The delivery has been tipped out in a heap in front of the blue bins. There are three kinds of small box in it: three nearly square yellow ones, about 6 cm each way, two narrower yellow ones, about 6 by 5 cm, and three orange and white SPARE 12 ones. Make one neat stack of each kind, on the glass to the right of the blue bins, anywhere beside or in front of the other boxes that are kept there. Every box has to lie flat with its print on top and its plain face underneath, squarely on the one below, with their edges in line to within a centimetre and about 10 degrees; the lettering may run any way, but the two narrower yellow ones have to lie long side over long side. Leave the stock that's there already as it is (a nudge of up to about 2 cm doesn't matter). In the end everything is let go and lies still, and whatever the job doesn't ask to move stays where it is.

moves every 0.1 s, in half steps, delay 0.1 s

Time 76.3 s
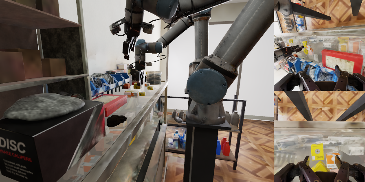C511 R505549542500600500472500404074 L489495454485579560468553422074

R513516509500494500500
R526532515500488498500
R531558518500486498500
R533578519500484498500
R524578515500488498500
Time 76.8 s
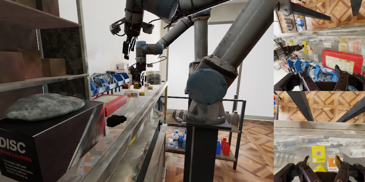C511 R508553544500600500476500403074 L489495454485579560468553422074

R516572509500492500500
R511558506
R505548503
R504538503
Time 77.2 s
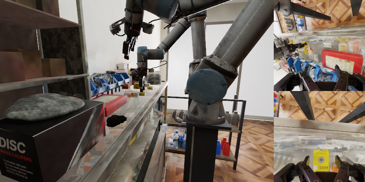C511 R510562545500600500479500402074 L489495454485579560468553422074

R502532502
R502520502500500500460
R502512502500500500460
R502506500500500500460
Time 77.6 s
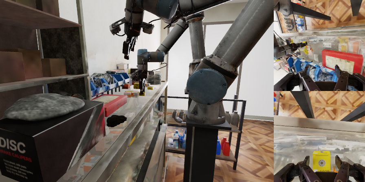C511 R510565545500600500479500402074 L489495454485579560468553422074

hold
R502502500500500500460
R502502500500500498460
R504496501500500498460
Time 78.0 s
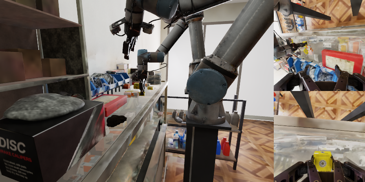C511 R510565545500600500479500402043 L489495454485579560468553422074

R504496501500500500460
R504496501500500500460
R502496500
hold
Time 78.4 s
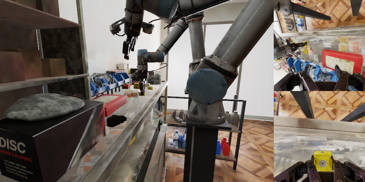C511 R510565545500600500479500402043 L489495454485579560468553422074

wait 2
R504478513500496500490
R508458524
R519442559500468500490
R529430591500442500490
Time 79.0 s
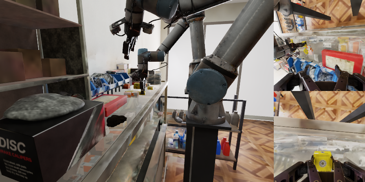C511 R511562547500600500481500402043 L489495454485579560468553422074

R540428628500418500490
R551434653500402500490
R558442670500396500490
R562448679500392500490
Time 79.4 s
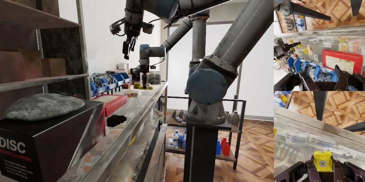C511 R516554562500600500515500401043 L489495454485579560468553422074

R563456686500390500490
R565462688500388498490
R565470688500388498490
R565476688500386498490
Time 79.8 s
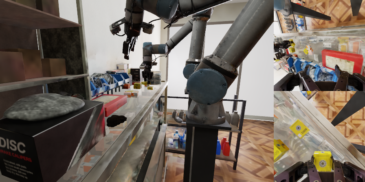C511 R522549582500600500553500415043 L489495454485579560468553422074

R559486675500388500490
R556496662500392500490
R545508625500408500490
R533520592500424500490
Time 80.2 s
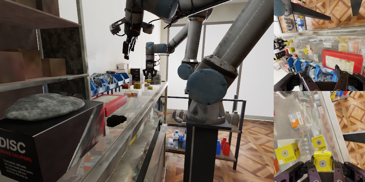C511 R529547603500600500585500447043 L489495454485579560468553422074

R519518559500448500490
R511514535500468500490
R505510517500482500490
R503506507500492500490
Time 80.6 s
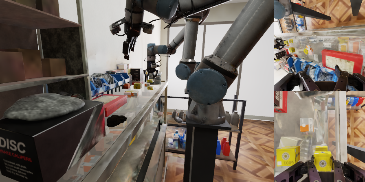C511 R532549612500600500596500470043 L489495454485579560468553422074

R502504502
hold
hold
hold
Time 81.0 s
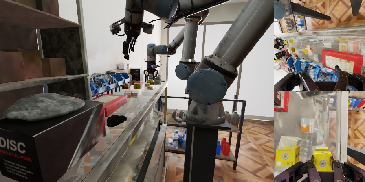C511 R532549612500600500596500473043 L489495454485579560468553422074

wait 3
R500516500
R500532498
R500544498
R500552498498500500490
R500546498
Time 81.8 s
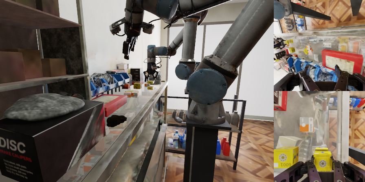C511 R532553612500600500596500473043 L489495454485579560468553422074

R498540500
R500532500
R500526500
R500518500500500500525
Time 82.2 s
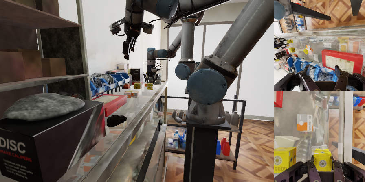C511 R532557612500600499596500473043 L489495454485579560468553422074

R500512500500500500525
R500506500500500500525
R500504500500500500525
R500502500500500500523
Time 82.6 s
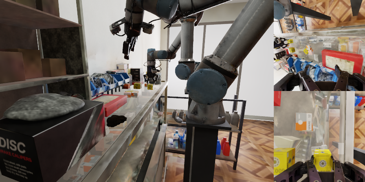C511 R532559612500600499596500473053 L489495454485579560468553422074

R500500500500500500505
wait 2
R500478500
R500454500
R487434473500522500508
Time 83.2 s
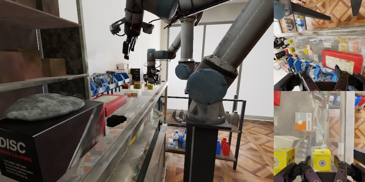C511 R532559612500600499596500473068 L489495454485579560468553422074

R474420444502546500508
R455426399502568500508
R440434362502584498508
R429446333502592498500
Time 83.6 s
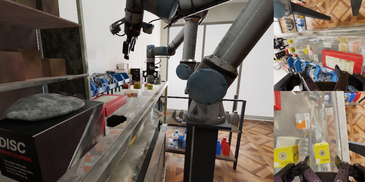C511 R530551606500600499591500458074 L489495454485579560468553422074

R422456315500596500500
R418466304500598500500
R417472298502598500500
R416480294502598500500
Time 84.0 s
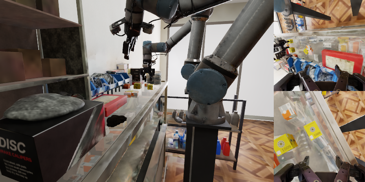C511 R519545582500600500564500423076 L489495454485579560468553422074

R417486292500598500500
R417494292500600500500
R415498292500600500500
R422508305500598500500
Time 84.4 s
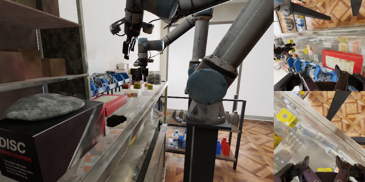C511 R510543560500600500532500405076 L489495454485579560468553422074

R428516319500596500500
R444524359502582500500
R457528396502568500500
R474524434502546500500
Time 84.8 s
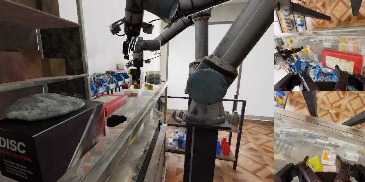C511 R501546537501600500489500401076 L489495454485579560468553422074

R485516462500528500500
R492508480500516500500
R496504491500508500500
R497502495
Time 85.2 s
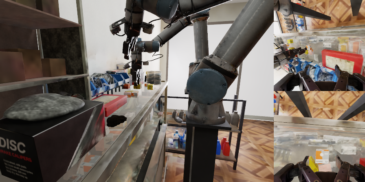C511 R499548533501600500478500402076 L489495454485579560468553422074

hold
hold
hold
hold
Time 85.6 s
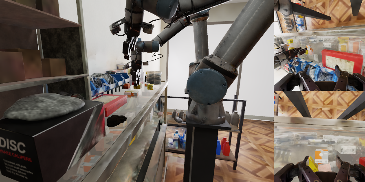C511 R499548532501600500476500403076 L489495454485579560468553422074

hold
R498520500
R496540499
R498564500
R500582500
R500578500
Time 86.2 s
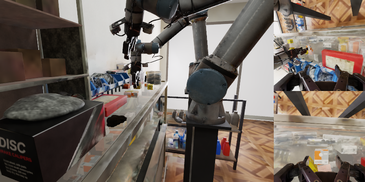C511 R498552532500600500477500403076 L489495454485579560468553422074

R502570500
R502556500
R502546500
R504538501
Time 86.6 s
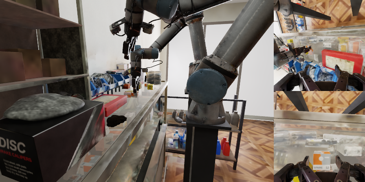C511 R498560532500600500477500403076 L489495454485579560468553422074

R504532501
R504522501500500500460
R502514500500500500460
R502508500500500500460
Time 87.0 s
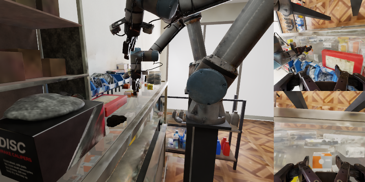C511 R498564532500600500477500403076 L489495454485579560468553422074

R502504500
R502502500500500500460
R504502501500500500460
R506496499500500500460
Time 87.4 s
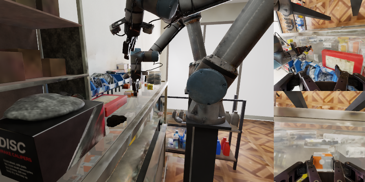C511 R498564532500600500477500403046 L489495454485579560468553422074

R506496499500500500460
R504496501500500500460
R504496501
hold
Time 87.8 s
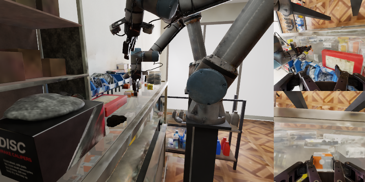C511 R498564532500600500477500403046 L489495454485579560468553422074

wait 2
R511482498
R522462494
R535446527
R547436562
R551438612500502500490
